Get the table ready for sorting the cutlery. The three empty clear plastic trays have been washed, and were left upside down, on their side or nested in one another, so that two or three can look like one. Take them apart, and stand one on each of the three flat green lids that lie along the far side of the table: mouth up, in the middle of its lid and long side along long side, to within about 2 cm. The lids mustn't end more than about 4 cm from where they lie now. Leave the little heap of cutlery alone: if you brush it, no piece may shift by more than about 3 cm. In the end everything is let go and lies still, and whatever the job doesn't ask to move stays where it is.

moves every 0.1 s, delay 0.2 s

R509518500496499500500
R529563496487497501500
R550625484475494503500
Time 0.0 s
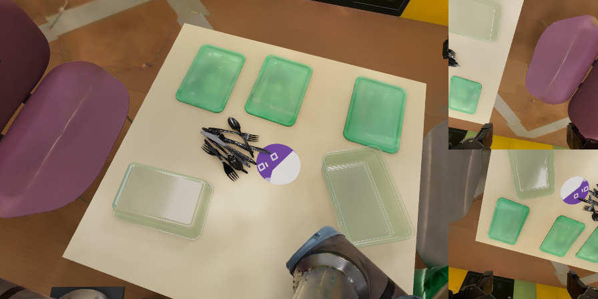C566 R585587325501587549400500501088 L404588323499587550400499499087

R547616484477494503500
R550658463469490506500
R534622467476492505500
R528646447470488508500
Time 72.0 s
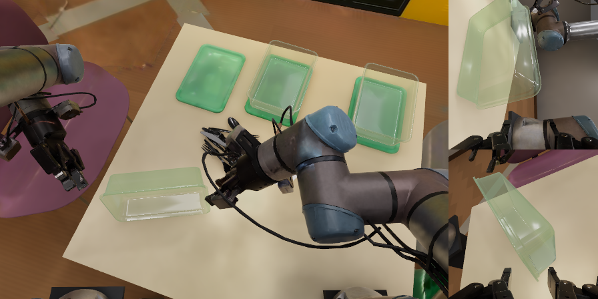C566 R490665295440580498545536582047 L416661297554527420495406465046

R498495492518529500500 L494482502
R498495492518528501500 L494483502
R499496493514522501500 L495486501
R499496493513520501500 L496487501
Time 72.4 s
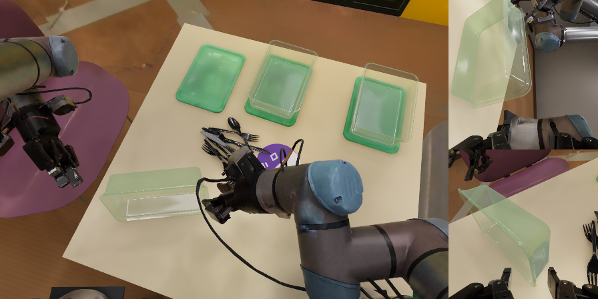C566 R489665293443579524564523573047 L415657297554527420495406465046

R499497494512519501500 L496488501
R499497494512518501500 L496488501
R499498496509514501500 L497491501
R500498496508513501500 L497491501
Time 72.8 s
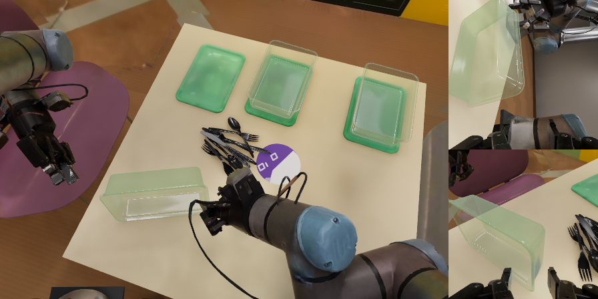C566 R489664291449575542575516564047 L414654297554527420495406465046

R500499496508513501500 L498491501
R500499496508513501500 L498491501
R500499496508512501500 L498492501
R500499497507511501500 L498493501
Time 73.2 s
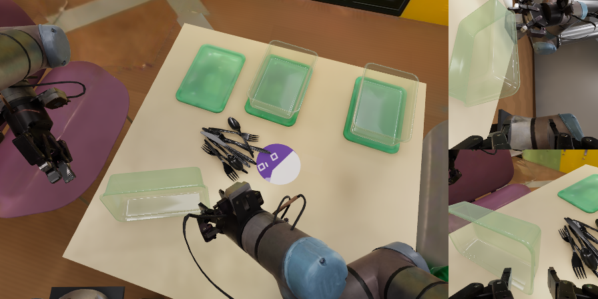C566 R489664291454571553582512556047 L413652298554527420495406465046

R500499497506510501500 L498493500
R500500497506509500500 L498494500
R499500497506509500500 L498494500
R499500498505508500500 L498494500
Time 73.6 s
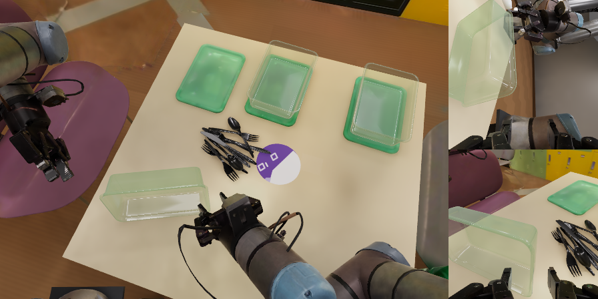C566 R489664290458568560586510550047 L413650298554527420495406465046

R499499498505508500500 L498495501
R499499498505507501500 L498495501
R499499498505507501500 L499495501
R499499499504506501500 L499495500
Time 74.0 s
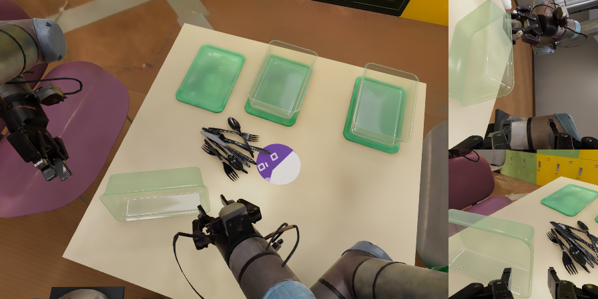C566 R489664289463565566590507544047 L413649298554527420495406465046

R499500499504507500500 L499496500
R499500498505508500500 L499497500
R500500498505509500500
R500500497506509500500
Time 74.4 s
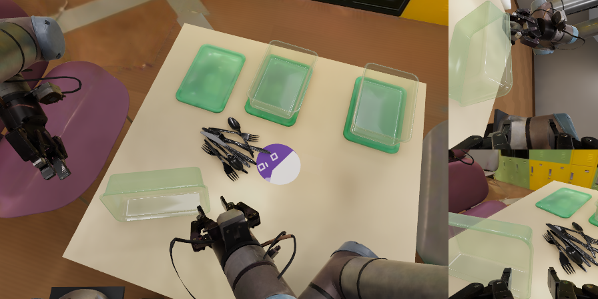C566 R489664289467563570592506539047 L413648298554527420495406465046

R500500497506509501500
R499501497506509501500
R499500498505507501500
R499500499504505501500
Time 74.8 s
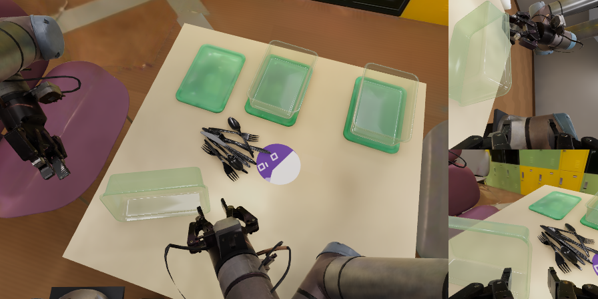C566 R489664288472560575595504532047 L412648298554527420495406465046

R499500500502503500500
hold
hold
hold
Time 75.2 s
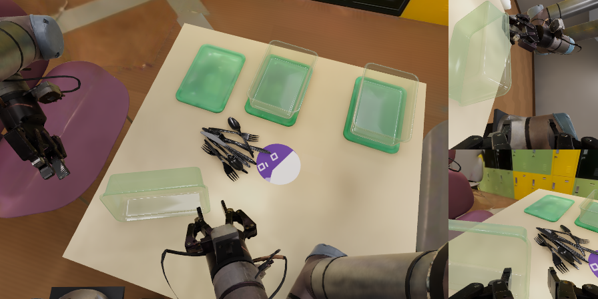C566 R489665287475557578596503529047 L412647298554527420495406465046

hold
hold
hold
hold
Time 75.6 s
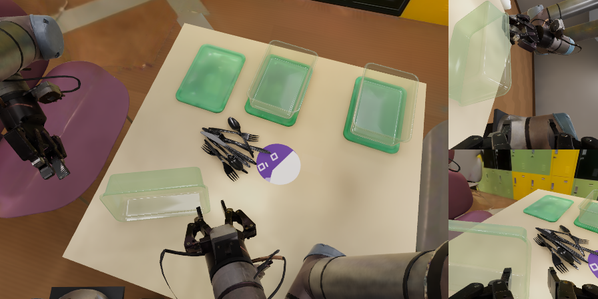C566 R489665288475557578596503528047 L412647298554527420495406465046

hold
R498503504
R496506509
R495509513
R495509513
R495511514500500500493
R495512515500500500493
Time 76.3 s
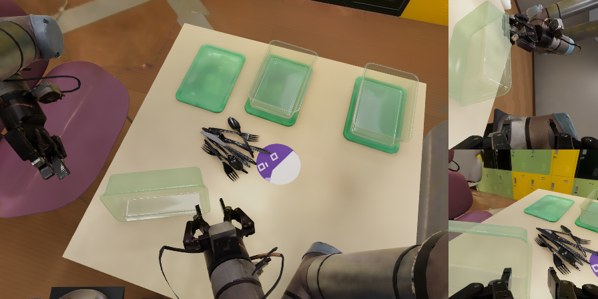C566 R488666290475557578596503528047 L412648298554527420495407465046

R494513517500500500493
R495511514
R495511515
R495512516
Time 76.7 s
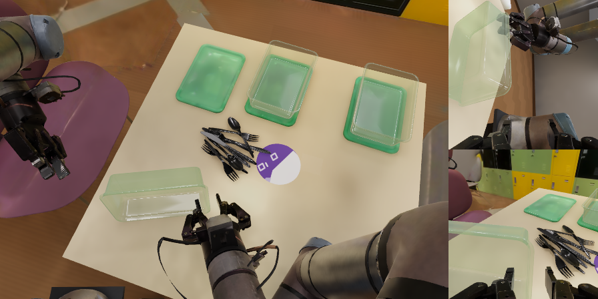C566 R486669293475557578596504528040 L412648298554527420495407465046

R495513517
R496511515
R496510513
R497508511
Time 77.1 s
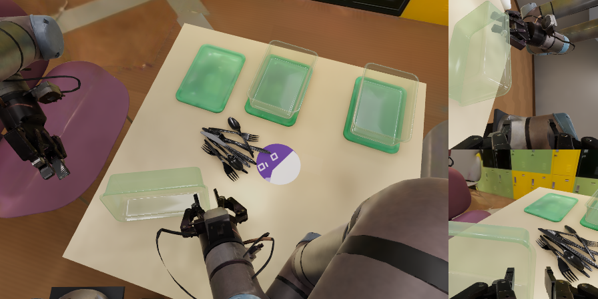C566 R485671296475557578596504528040 L412648298554527420495407465046

R497507509
R498506507
R499504505500500500461
R499503503500500500461
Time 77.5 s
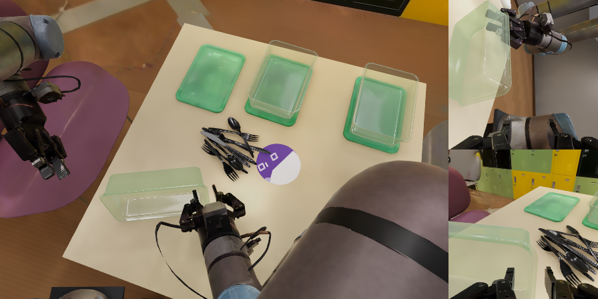C566 R484673300475557578596504528040 L412648298554527420495407465046

R500502502500500500461
hold
R500501501500500500475
R500501500500500500490
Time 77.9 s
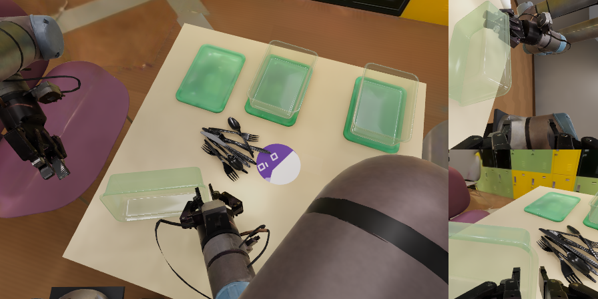C566 R484674300475557578596504528010 L412648298554527420495407465046

hold
hold
hold
hold
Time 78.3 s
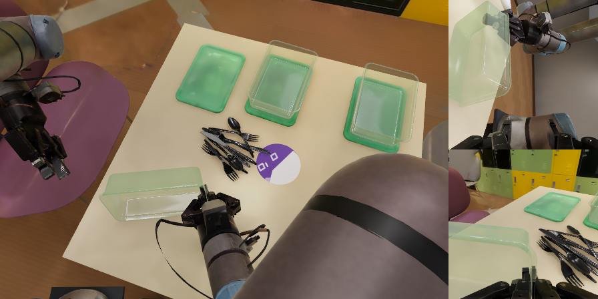C566 R484674300475557578596504528003 L412648298554527420495406465046

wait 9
R500495500498500499497
R500489500496500499497
R500483500494500499497
R500482501495500500497
R500481501489501499497
R500481501483501499497
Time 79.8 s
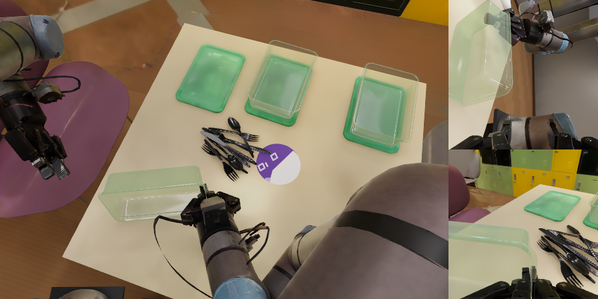C566 R484672301476560576596504528003 L412648298554527420495406465046

R500483502478501498497
R501484502474500498497
R501487502472500497497
R501490501471500497497
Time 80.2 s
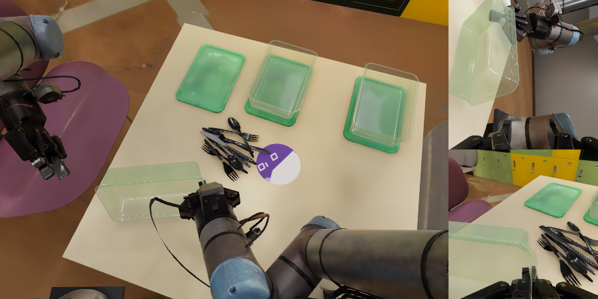C566 R484668301477571567596506527003 L412648298554527420495406465046

R501492501472500497497
R501494501474500498497
R501495501478500498497
R501496500484500499497
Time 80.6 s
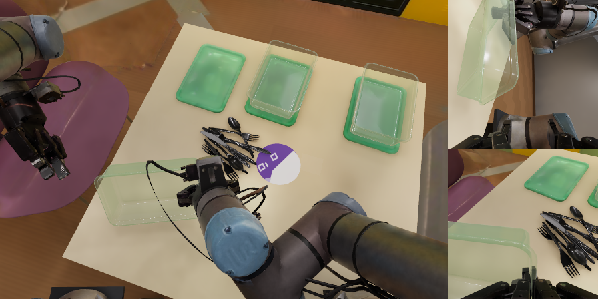C566 R484666302479585548596510525003 L412648298554527420495406465046

R500497500490500499497
R500497500495500500497
R500498500
hold
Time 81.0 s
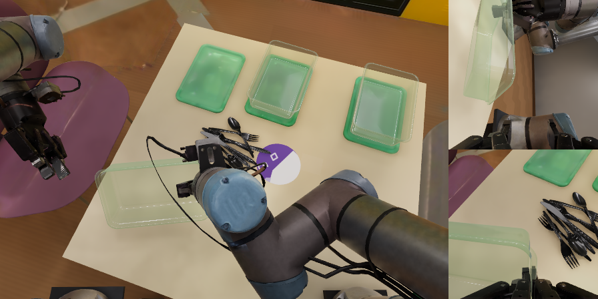C566 R484666302480591537596512524003 L412648298554527420495406465046

hold
hold
hold
hold
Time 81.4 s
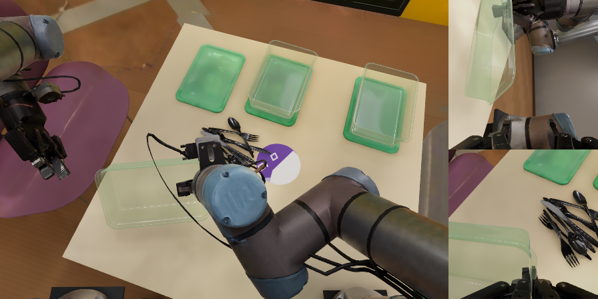C566 R484665302480591536596512523003 L412648298554527420495406465046

R500500501500501500497
R499500503499504501497
R497500508498507503497
R495500513496512505497
R493500519495517507497
R491500525493521510497
R490500531492526512497
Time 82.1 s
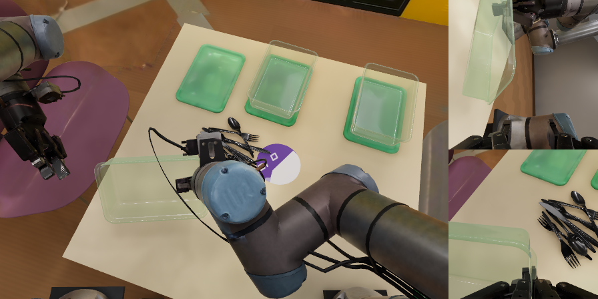C566 R483665304480591536597515517003 L412648298554527420495406465046

R489501536490530514497
R488501541489534515497
R488502546488537517497
R488503550487540518497
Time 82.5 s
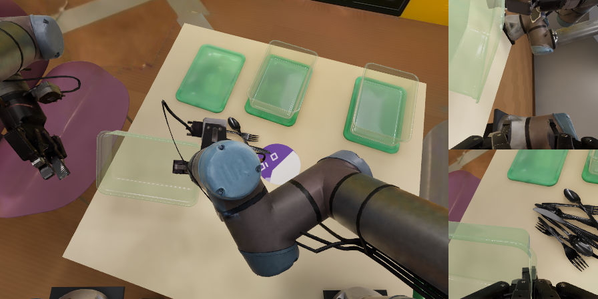C566 R481665312478591535596526494003 L412648298554527420495406465046

R489504554486543519497
R490505557486545519497
R491506559485546520497
R493507561484547520497
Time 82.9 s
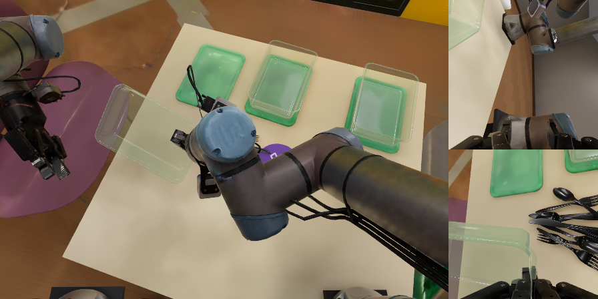C566 R478665324475591533584537459003 L412648298554527420495406465046

R495509562484547520497
R497510562484547520497
R499511562484547520497
R501512561484546519497
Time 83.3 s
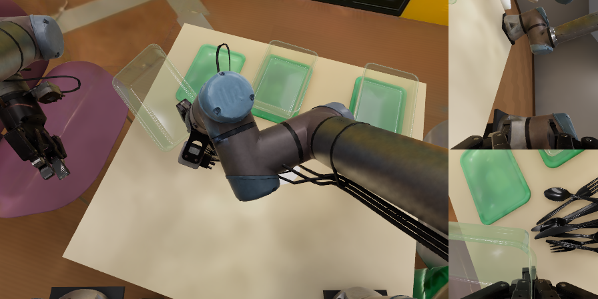C566 R476666339473591531554541427003 L412648298554527420495406465046

R502512559484544519497
R504513557484542518497
R505513553485539517497
R506513549486536515497
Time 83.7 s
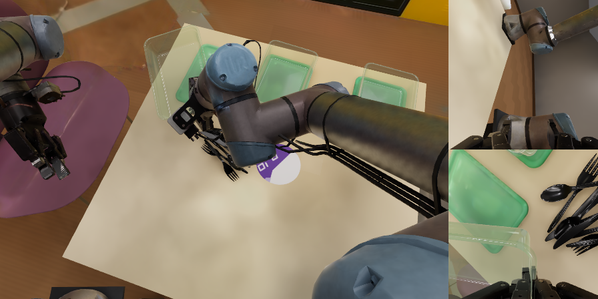C566 R476668352470590530521537410003 L412648298554527420495406465046

R506512544487533513497
R506511538489529512497
R506510532490524510497
R505509526492519508497
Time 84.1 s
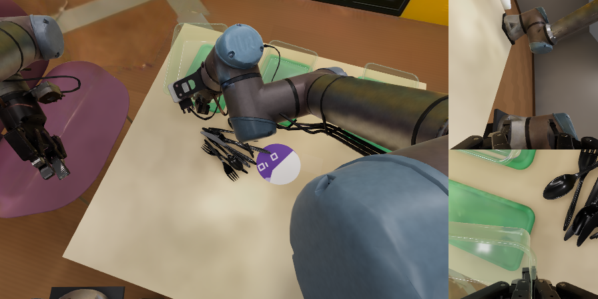C566 R478671365467590530484526405003 L412648298554527420495406465046

R504507518494514506497
R503506512496509504497
R502504506498505502497
R501503503
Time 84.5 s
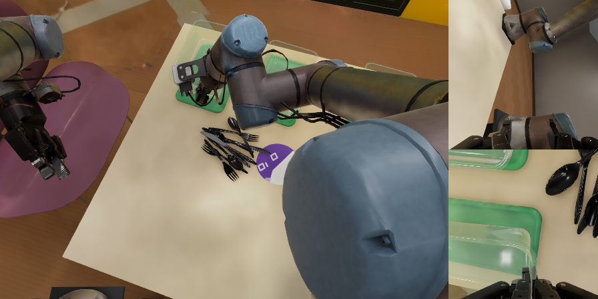C566 R479673371466589529468518407003 L412648298554527420495406465046

R500502501
R500502501
hold
hold
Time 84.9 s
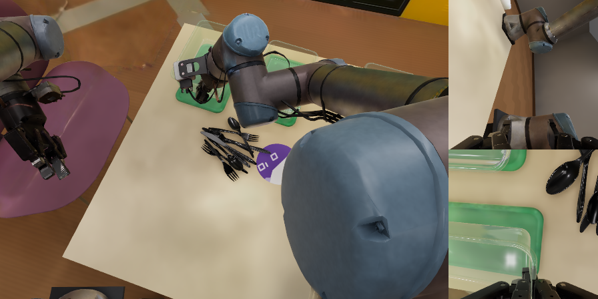C566 R479673372466589529466517408003 L412648298554527420495406465046

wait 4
R500506500
R500512500
R500517500
R500521499
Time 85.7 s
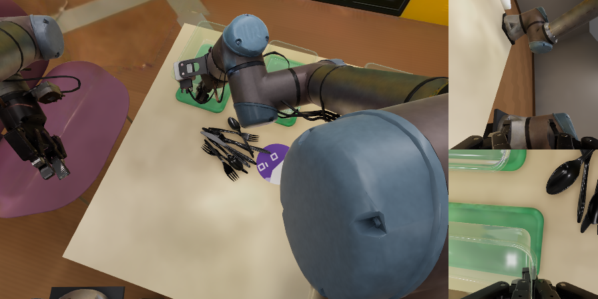C566 R479674372466589529466517408003 L412648298554527420495406465046

R500523499
R500524499
R500520499
R500517499
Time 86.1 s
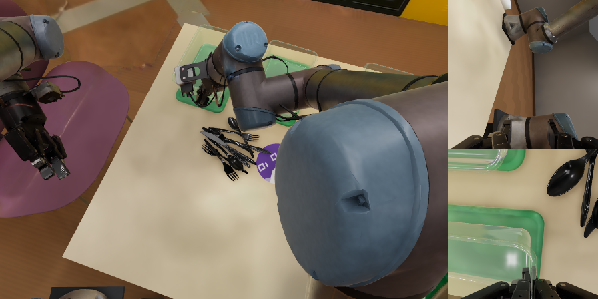C566 R479679372466589529466518408003 L412648298554527420495406465046

R500511498
R500508498
R500505498500500500529
R500503499500500500529
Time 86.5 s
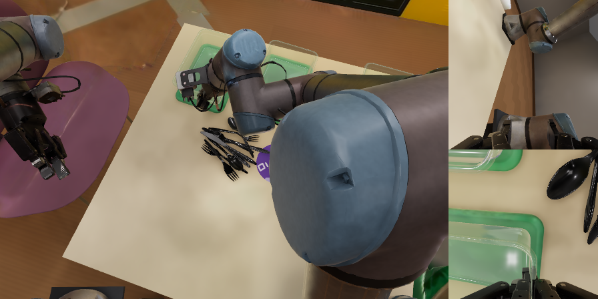C566 R479682372466589530466518408003 L412648298554527420495406465046

R500502499500500500529
R500501499499500500529
R502496497499500500520
R504490495499500500506
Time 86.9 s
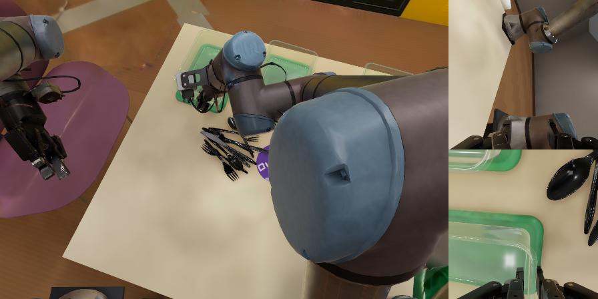C566 R479683372466589530466518408031 L412648298554527420495406465046

R506484494500500500505
R506482495500500500505
R507481495500500500506
R507479495500500500505
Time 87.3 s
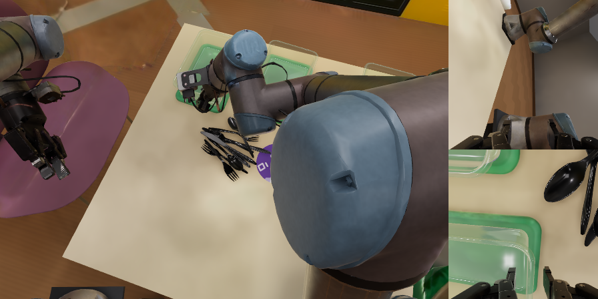C566 R480681371466589529466517408037 L412648298554527420495406465046

R507478495500500500505
R506480495501500500505
R505479496501500500505
R505478496
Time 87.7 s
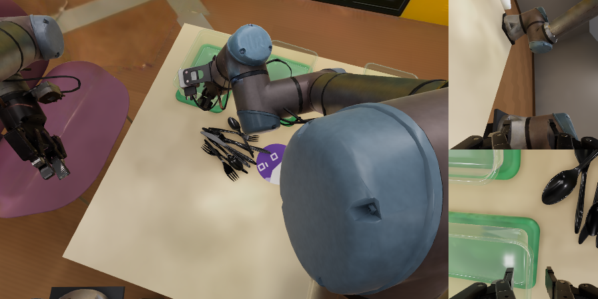C566 R481677369466590529466517407042 L412648298554527420495406465046

R505476496
R504479497
R503484498
R502489499
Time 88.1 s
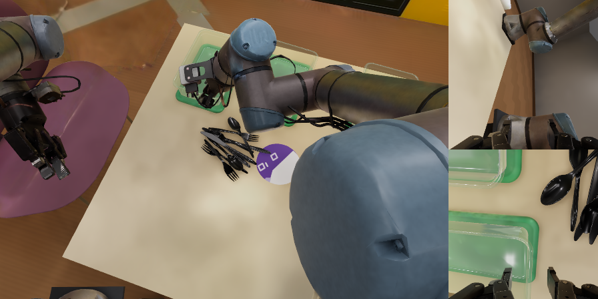C566 R483672368466589529466517408046 L412648298554527420495406465046

R501493500
R501496500
R500497500
hold
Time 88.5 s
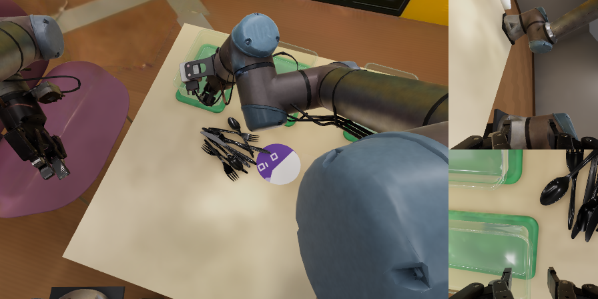C566 R483670368466589529466517408046 L412648298554527420495406465046

hold
hold
hold
R500497496
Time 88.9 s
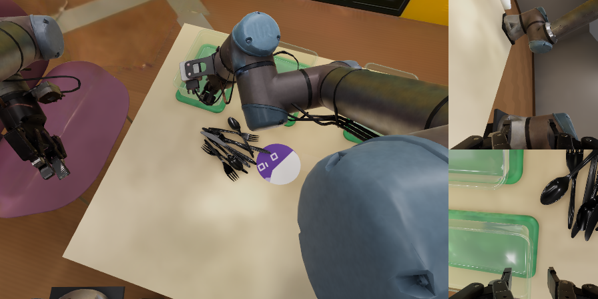C566 R483669368466589530466518408046 L412648298554527420495406465046

R500488482499503500500
R502475462499508499500
R505463437498513499500
R510453414498517499500
R516450395498520499500
R523452382499523499500
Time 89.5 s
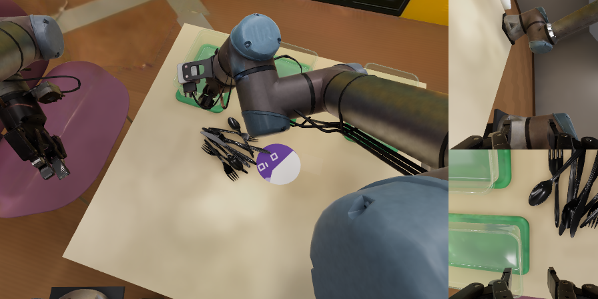C566 R484662358469590531460517410046 L412648298554527420495406465046

R520466406499518499500
R525473405500519500500
R528480408501519500500
R531486409501519501500
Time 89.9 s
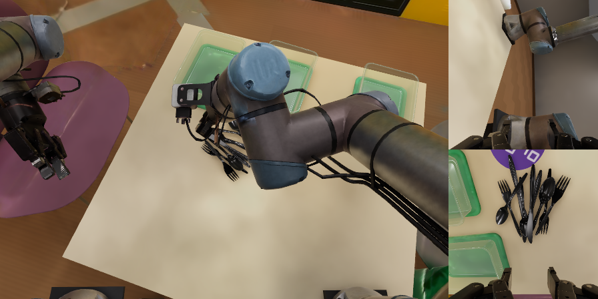C566 R488651333475590535445517418046 L412648298554527420495406465046

R530491417502517501500
R525496435501514501500
R518500457501509501500
R511501475500505500500
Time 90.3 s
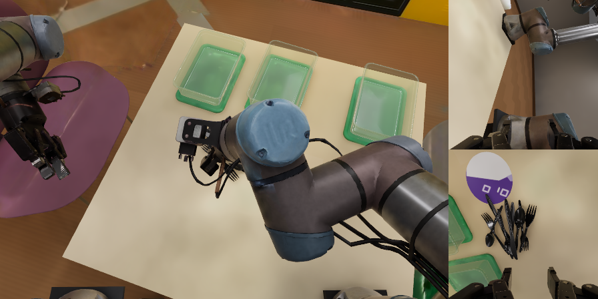C566 R495647312480589540434517427046 L412648298554527420495406465046

R506502487
R503502493
R502502496
R501502498
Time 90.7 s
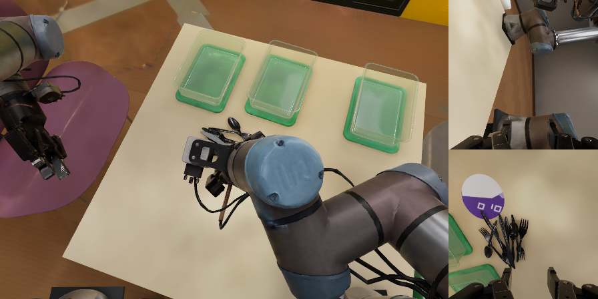C566 R497647307481589541431517430046 L412648298554527420495406465046

R501501499
hold
hold
hold
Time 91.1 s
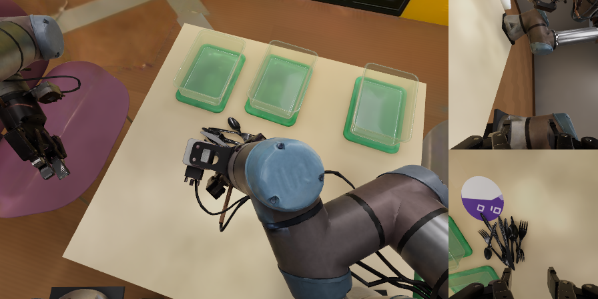C566 R498647306481589541430517430046 L412648298554527420495406465046

hold
hold
hold
hold
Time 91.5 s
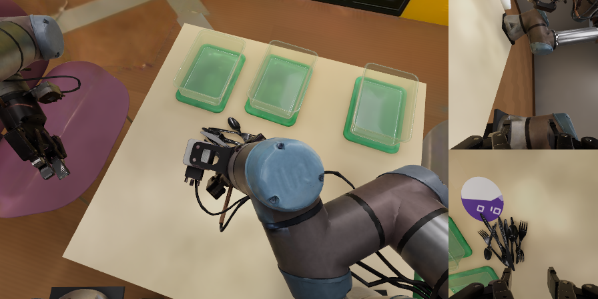C566 R498647306482590541430517430046 L412648298554527420495406465046

hold
hold
hold
hold
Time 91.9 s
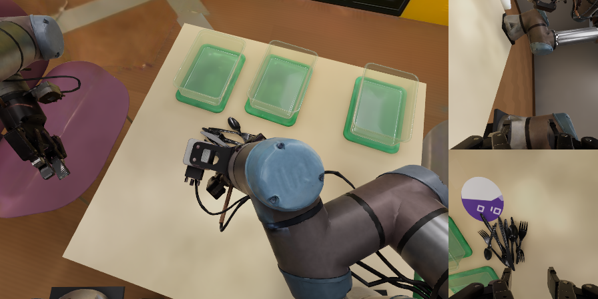C566 R498647306482590541430517430046 L412648298554527420495406465046

hold
hold
hold
hold
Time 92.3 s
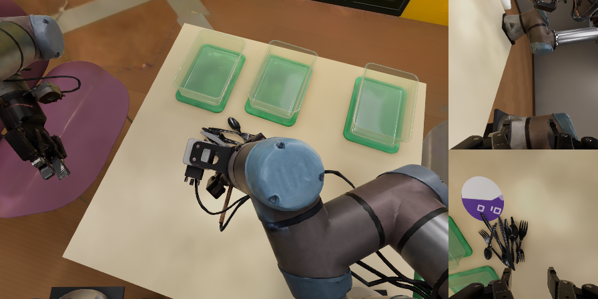C566 R498647306482589541430517430046 L412648298554527420495406465046

done
